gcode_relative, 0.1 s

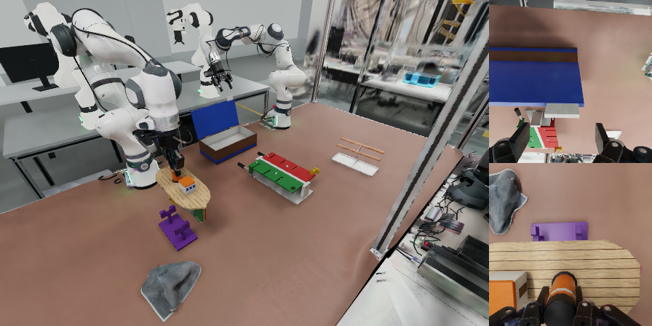R 374 -488 273, 3 0 -100, -100 -4 -3, 31. L -158 131 326, 59 4 -81, -7 100 0, 73. Camera 1050 -716 775, -63 52 -58, 64 77 0

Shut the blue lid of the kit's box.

T1 G91 G1 X-0.1 Y0.5 Z-0.2 A0.0 B0.0 C0.0 S18.1
T2 G91 G1 X1.3 Y0.1 Z-1.3 A0.0 B-0.1 C0.1 S72.4
